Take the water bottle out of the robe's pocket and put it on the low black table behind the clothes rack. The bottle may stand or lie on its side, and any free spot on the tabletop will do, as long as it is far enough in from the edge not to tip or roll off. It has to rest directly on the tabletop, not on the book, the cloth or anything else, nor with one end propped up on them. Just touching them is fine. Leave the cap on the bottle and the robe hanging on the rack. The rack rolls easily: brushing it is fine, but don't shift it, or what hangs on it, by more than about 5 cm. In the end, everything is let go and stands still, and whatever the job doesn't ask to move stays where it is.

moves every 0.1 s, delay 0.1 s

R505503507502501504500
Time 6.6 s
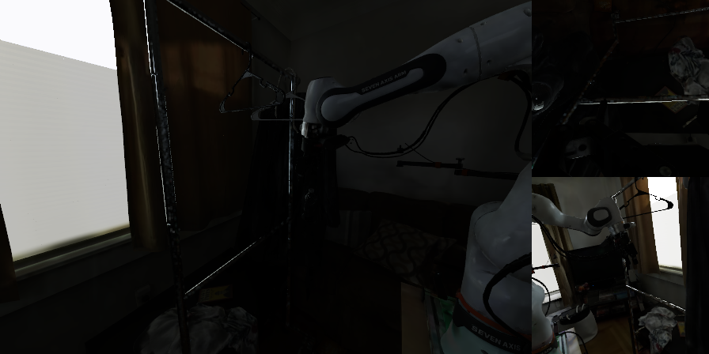C510 R540532430497597526434517427089e635462335

R509505513505502507500
R518510524509503513495
R527512531512504517495
R534513534515505518493
R537513534516505518500
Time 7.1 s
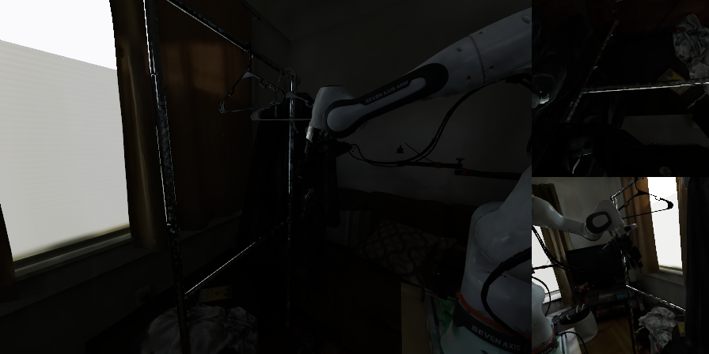C510 R542536438485593533429514431083e638463334

R530509522513503512500
R528509521513503511500
R527509525515503511500
R524507524513503510500
R526511527513505509492
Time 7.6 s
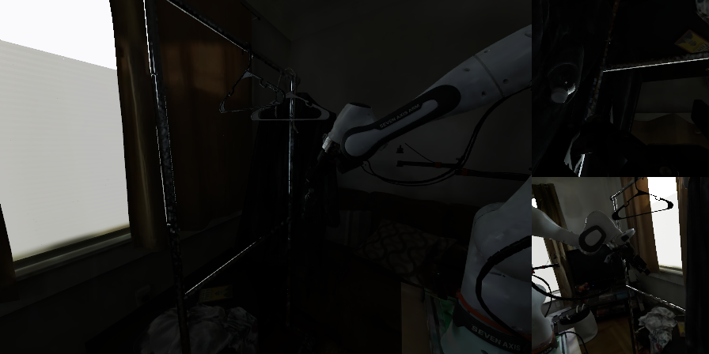C510 R550540450471583549424511436081e642464330

R525511531514505510492
R523510531513505509494
R522515535513506508495
R520516539513506508495
R517517540513506508495
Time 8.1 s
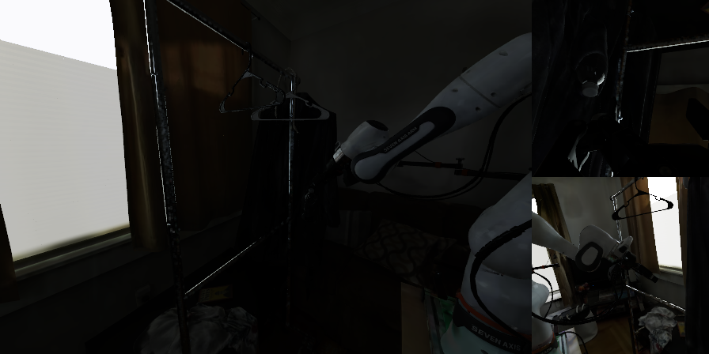C510 R559544461465569563419511443070e637463333

R513519542513505508500
R510521544514504508500
R508520544513504508500
R505520547515503506491
R501518548516503505491
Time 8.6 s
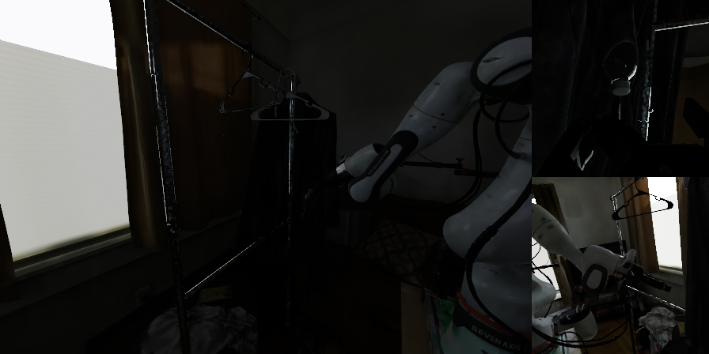C510 R564550475463553576414512450066e622463347

R497515548516502504494
R494514545512502503500
R493512541508501502500
R493508536505501500500
R493504530504501500500
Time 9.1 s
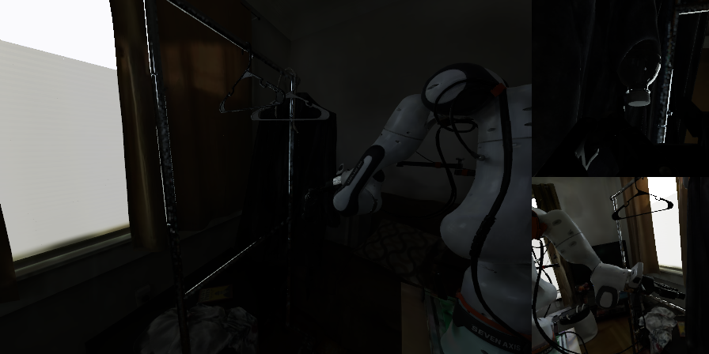C510 R563557487462540583412513454059e620468371

R494500524503501499500
R494499519503501499500
R494499516503501499500
R495500515
R496501515
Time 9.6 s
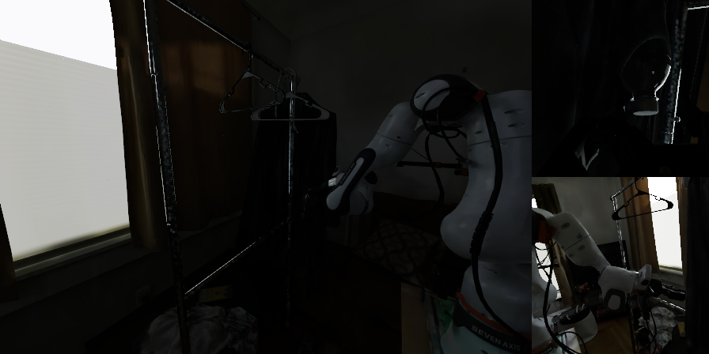C510 R560559493462539584412513454059e619471379

R497501515
R499499513
R500498510
R501497508
R502497506
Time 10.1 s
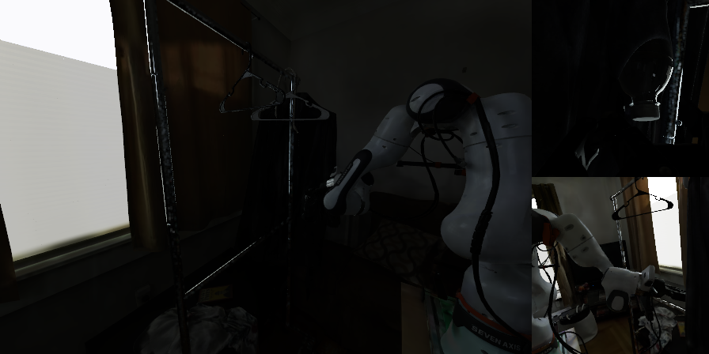C510 R559560495462539584412513454059e619472382

R502496506
R502496506
R501497505
R501498504
R501500502
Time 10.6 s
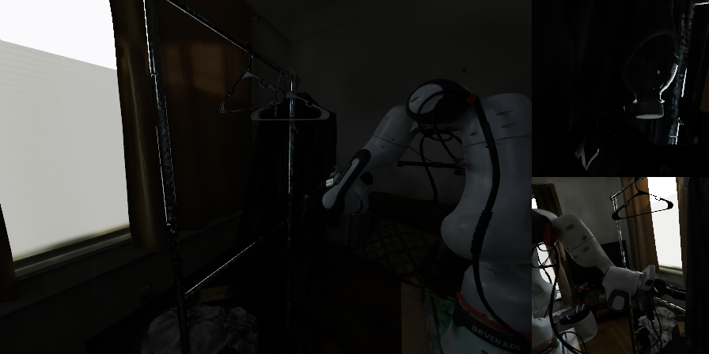C510 R559559497463538585412515455059e619473382

hold
hold
hold
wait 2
R499499502500500500493
R498498503500500500493
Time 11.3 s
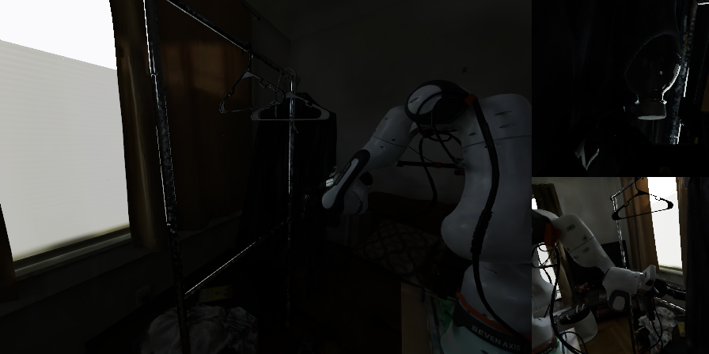C510 R560559497463537585412515455058e619473383

R498499503500500500460
R499500503500500500460
R500501502500500500460
R500501501499500500460
R500501501500499500466
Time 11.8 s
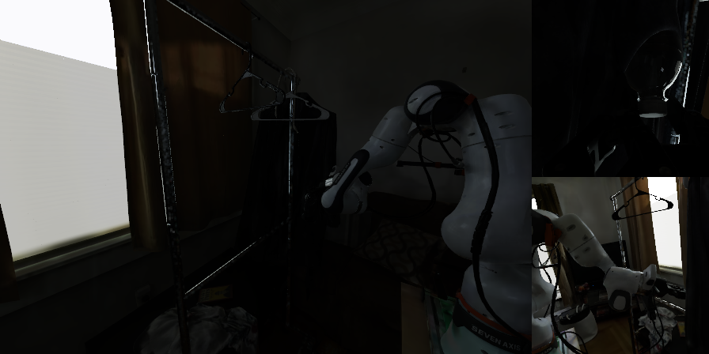C510 R559558498463537585412515455032e619473383

R500501500500499500472
R500501500500499500472
R500501500500499500472
hold
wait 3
R501492495
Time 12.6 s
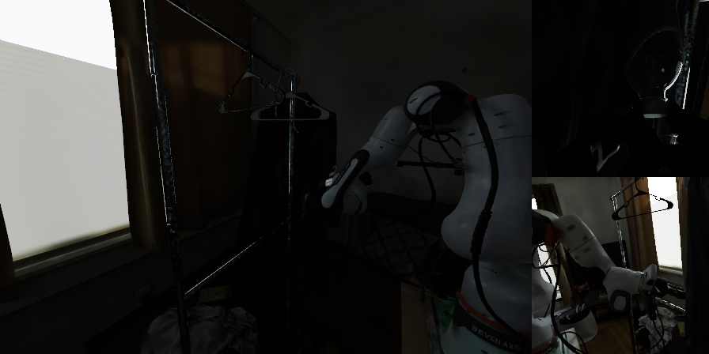C510 R559559498463537585412516455029e619473383

R502483491
R503469483
R505456476
R507447468
R508442462497501500490
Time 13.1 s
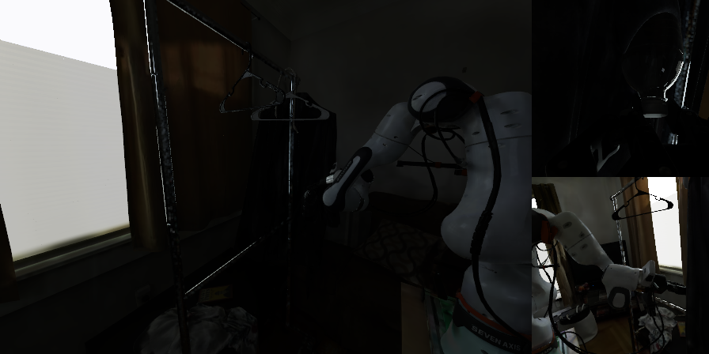C510 R559552497462535586412517455029e619471378

R510442459497501500490
R512444457497502500490
R514449457497502500490
R515452458496503500490
R514467467496503500490
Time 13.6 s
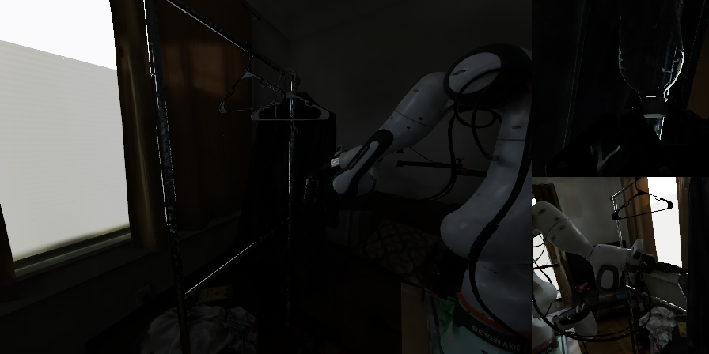C510 R560532488461535585413517453029e620463355

R512481475497503501490
R508493481497503501490
R505501486497502501490
R503502489497502502490
R502500490497502502490
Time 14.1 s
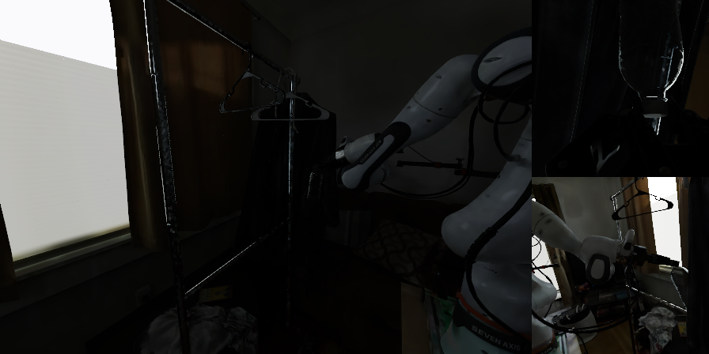C510 R563525483462536585413518454029e622462343

R502498491
R501497493
R501497495
R501499498
hold
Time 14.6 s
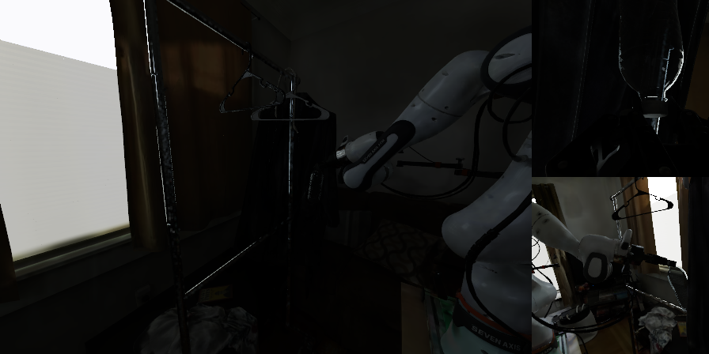C510 R563525481463537585412515455029e622462340

R500501502
R499501502
R499501502
R499501502
R499501502
R499501502
R499501502
R499501502
R491501491498499501490
R484501480495498502490
R477505469492497502490
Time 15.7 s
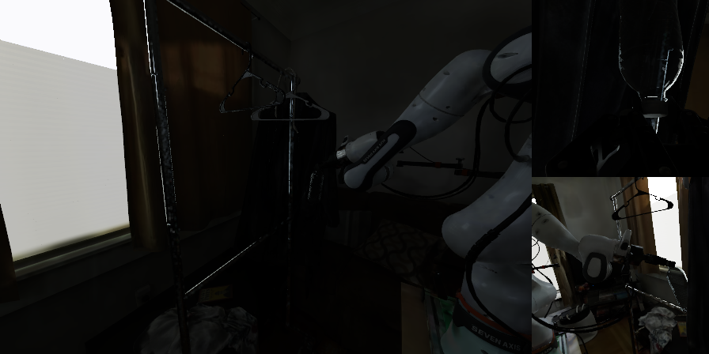C510 R562526480462538584412514454029e622462339

R475507462491496502490
R477508457490497502490
R486506465493498502490
R488513468494498502490
R488522471494498501490
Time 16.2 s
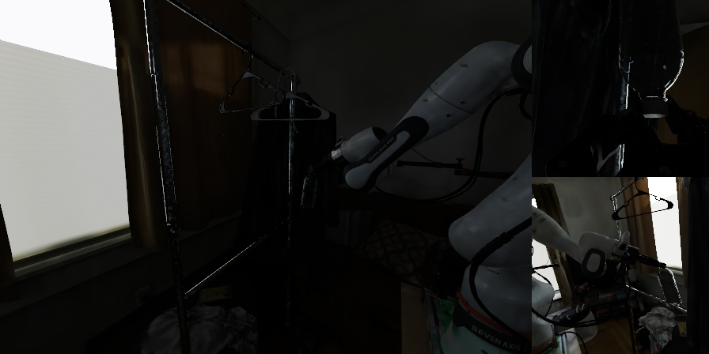C510 R552530469457546578414506449029e626462334

R485531471492498501490
R488525478494498500490
R488529483495498500490
R488535489496498500490
R486543491495498500490
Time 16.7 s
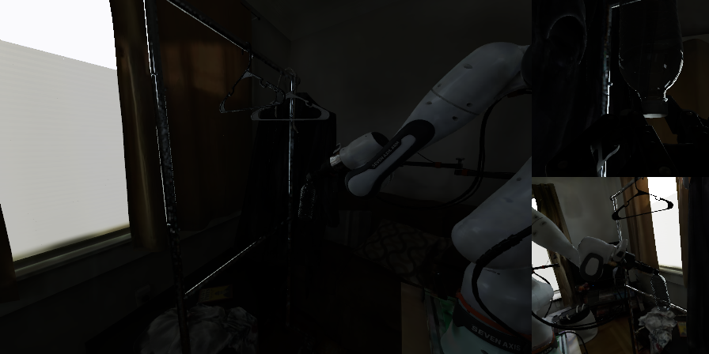C510 R547539460454552572416502446029e626462334

R490534496497499501490
R492535500498500501490
R494537504499500500490
R494542505500499499490
R495534505
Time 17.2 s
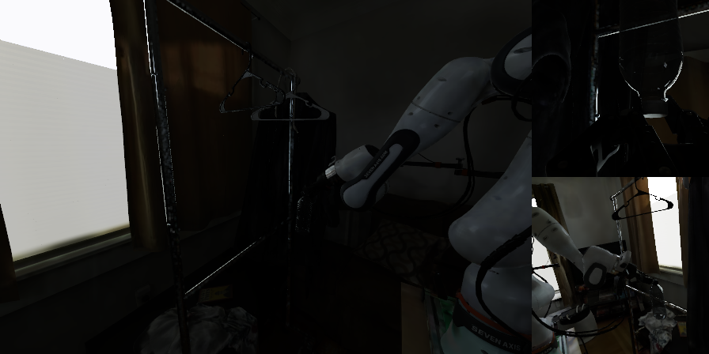C510 R543554457454557568417499444029e621462342

R495536506501498499490
R495538507501498498490
R493542508
R494533508
R492535509501498499490
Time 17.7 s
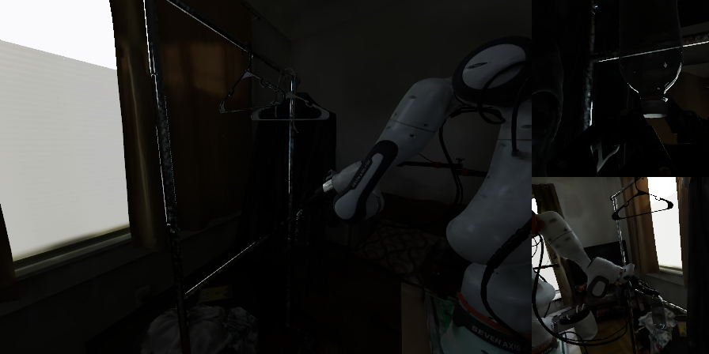C510 R542569457454560566418499443029e616464356

R491538510
R490542510501498498490
R491534509
R490536509501499499490
R491538510501499499490
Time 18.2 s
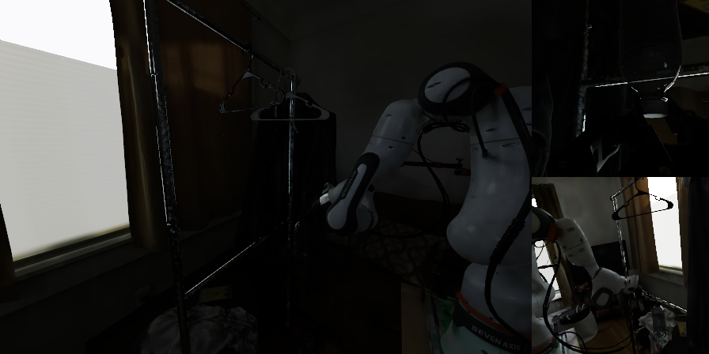C510 R539583457453562563420499441029e612470373

R492543510501499498490
R494535510
R493537510
R493539510502500498490
R492544510502499497490
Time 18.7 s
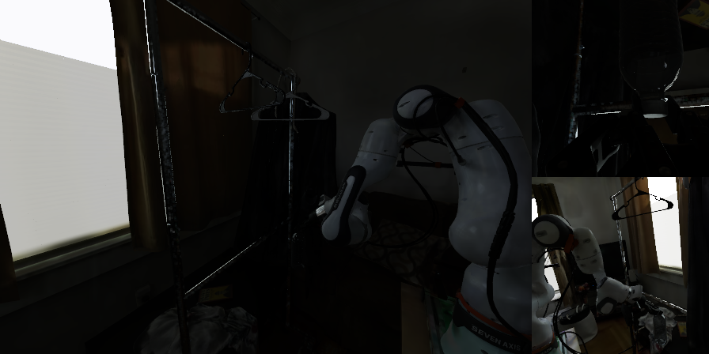C510 R536598457452564560421498439029e608478386

R494535510502500498490
R493536511502500498490
R491538511502499498490
R490542512502499498490
R491534511503499498490
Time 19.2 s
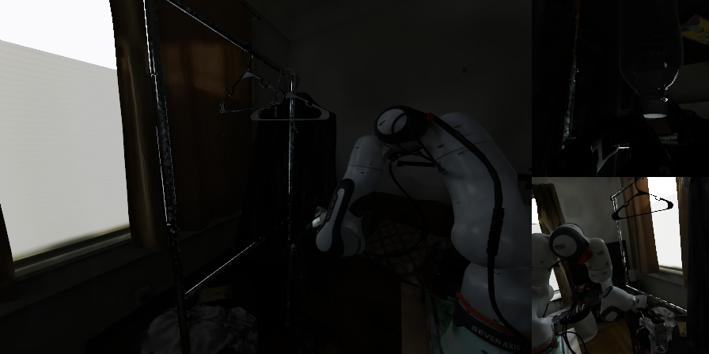C510 R534612458453567557421497438029e603488396

R488535513503498498490
R485536514504498499490
R482540516504498499490
R485531514504498499490e480535515
R482532517504498500490e480537513
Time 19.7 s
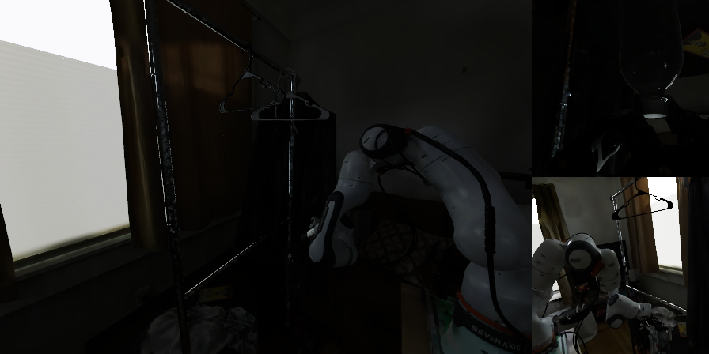C510 R530626460454569556422498438029e597500404

R478532520504497500490
R474534522504497501490
R478527519503498501490
R476528521503498501490
R472528524503498501490
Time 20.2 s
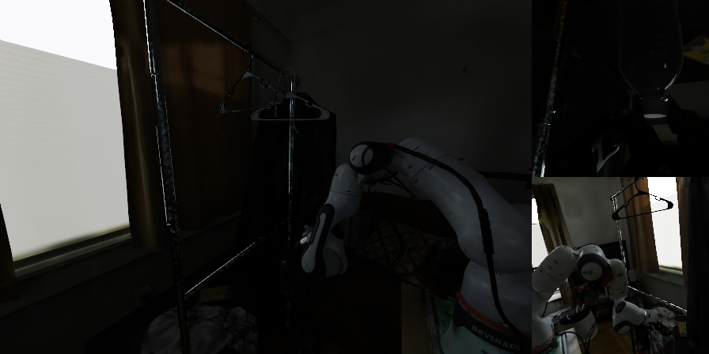C510 R523637465452568556423499436028e591512407

R468529527503498501490
R473524523503498500490
R471522525504498501490
R469521528504497501490
R465522531505497501490e482541499
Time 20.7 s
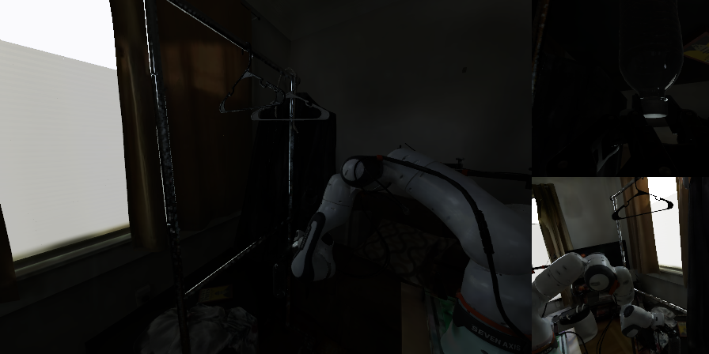C510 R513646472450567556424498435028e587523409

R472518527504498500490e485534498
R471518527505498501490
R470517525504498502490
R471516526504499502490
R474515525504499501490
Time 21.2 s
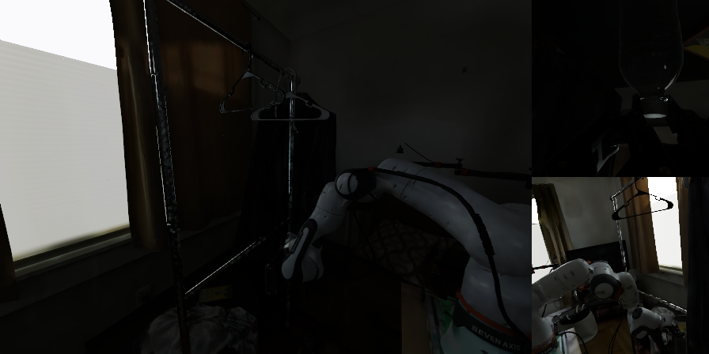C510 R503651480448564556426499433028e583533409

R478513521503499501490
R483513517503499501490
R487513514
R490513511
R492513509
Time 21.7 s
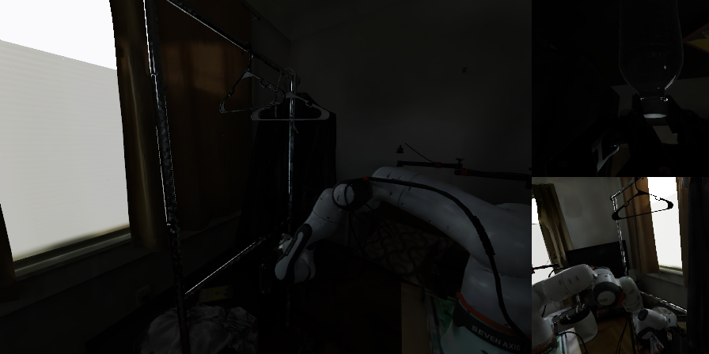C510 R496655485447563557426498433028e580542408

R493511508
R494511507
R494511506
R495510506
R496508505
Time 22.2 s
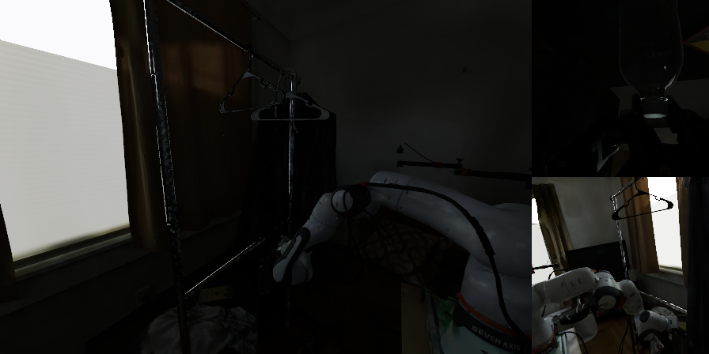C510 R494658486447563557426498433028e580546407

R498505504
R499504504
R499503503
R499502503
R500502502
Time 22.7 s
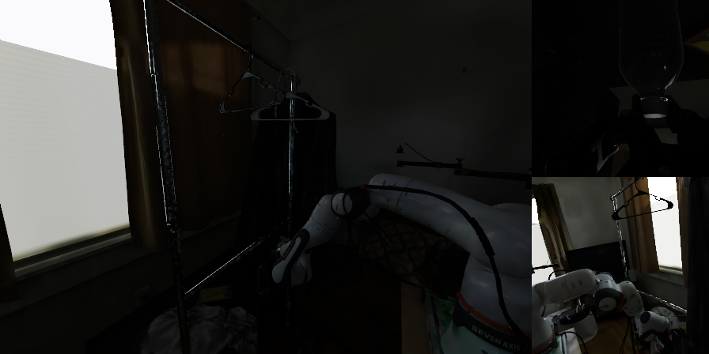C510 R494659487446562557426498433028e579549407

R500502501
hold
hold
hold
hold
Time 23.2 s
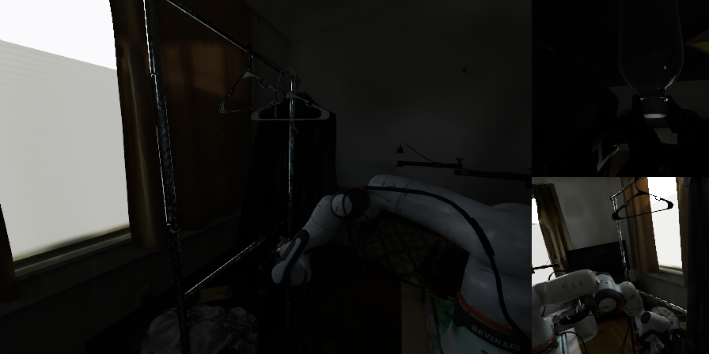C510 R493660488446562557427500432028e579549407

R501501499500500500521
R501501499500500500521
R501501499500500500521
R501500500500500500513
R500498500
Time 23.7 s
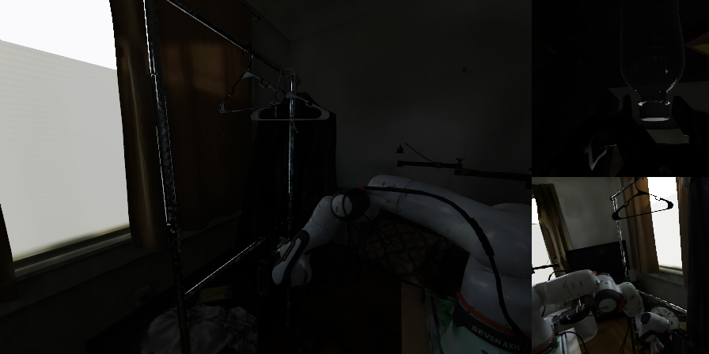C510 R494661487447562557427500432048e579550407

R499497501
R499497501
R499497500
R500498500
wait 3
R506491493500500500540
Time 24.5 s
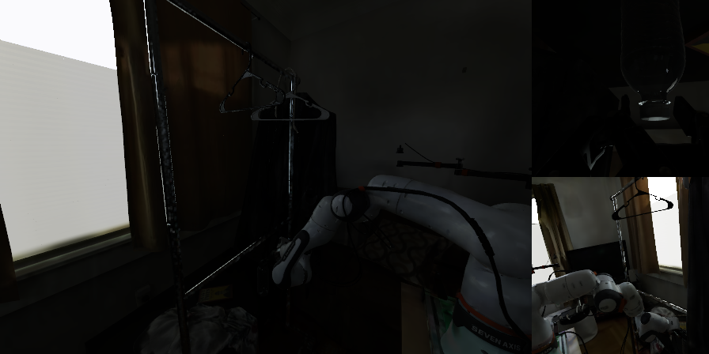C510 R494660488446562557427500432050e579549407

R511484487500500500540
R520473477500500500536
R528465468499500500526
R534460463498500499517
R536458460496500499507
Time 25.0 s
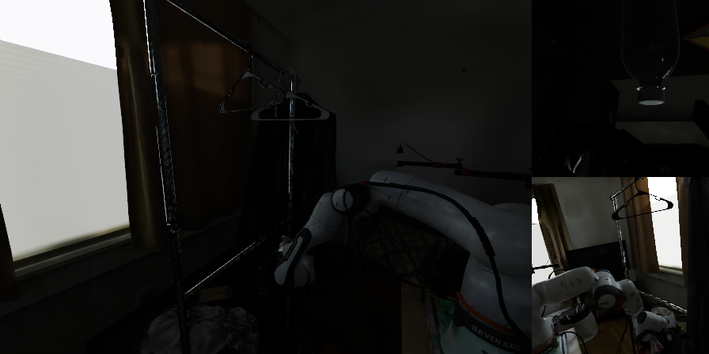C510 R497655484446559560427501432086e580544407

R529468467496500499500
R521478475496500499500
R515487483496500499500
R510493488497500500500
R507495491497501500500
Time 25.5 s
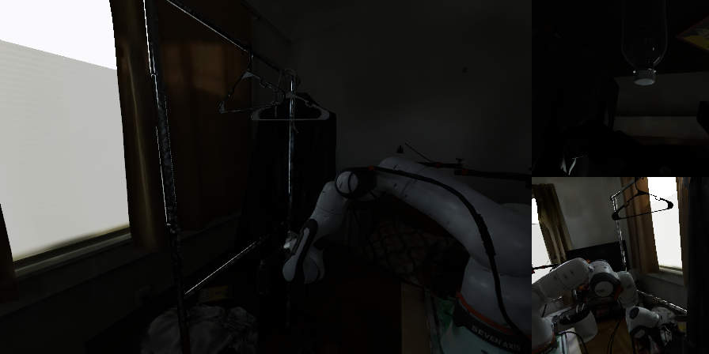C510 R503646477446561559427502431089e582531408

R506496493
R504495495
R503496497
R502497499
hold
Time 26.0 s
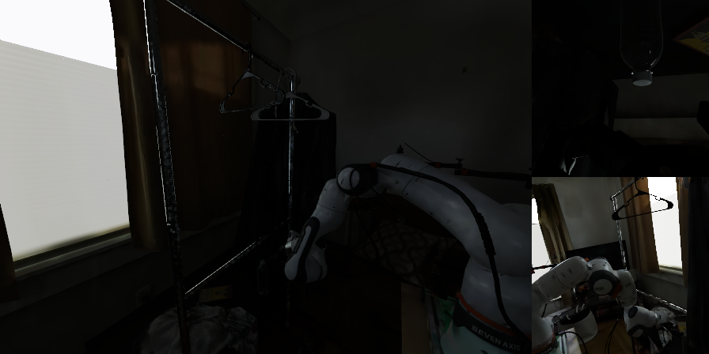C510 R505645475446562558427501432089e583528408

hold
hold
R499501501
R499501501
R499501501
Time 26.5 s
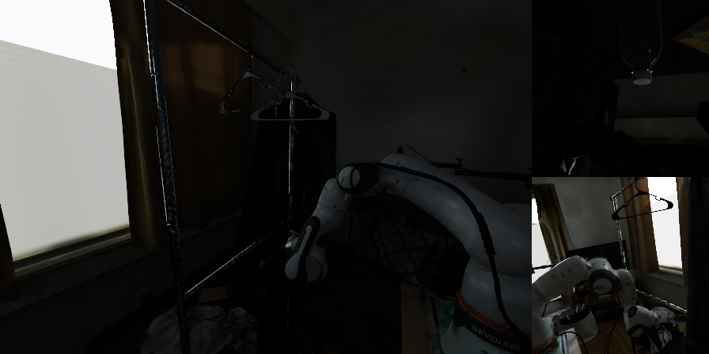C510 R505645475446562557427500432089e584528408

R499501501
R499501501
R499501501
R499501501
R499501501
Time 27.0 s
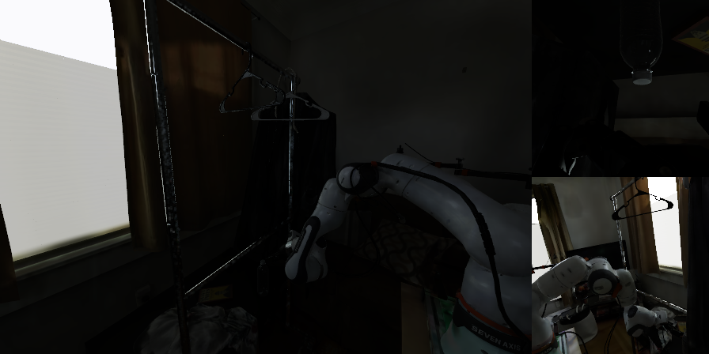C510 R505645475446562557427500432089e584528408

R499501501
R499501501
R499501501
R499501501
R499501501
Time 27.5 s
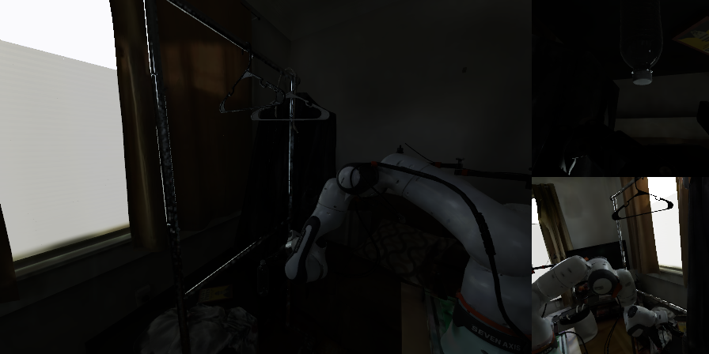C510 R505645475447562557427500432089e584528408

R499501501
R499501501
R499502501
R500502501
done
